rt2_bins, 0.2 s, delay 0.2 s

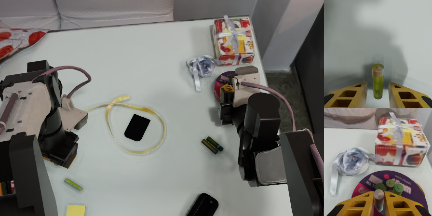R 483 -169 45, 94 6 -35, 7 -100 2, 9. L 360 232 13, -14 8 -99, -47 -88 0, 22. Camera 60 32 786, 46 -4 -89, -9 -100 0

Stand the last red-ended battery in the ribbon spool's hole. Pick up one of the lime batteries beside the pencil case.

0 127 128 125 128 129 129 247 128 128 128 128 128 128 194
